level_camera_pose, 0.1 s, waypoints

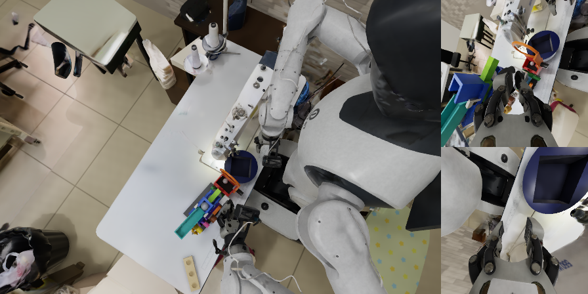R 192 887 212, 4 97 -25, -99 7 10, 45. L 24 743 -18, -13 54 83, 86 48 -17, 0. Camera 1017, 0 97 24, 100 0 0
R548722303504597475401507510045 L506686246487554583586548483000

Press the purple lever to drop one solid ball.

R548722303504597475401507510046 L507687246486554583586548483000
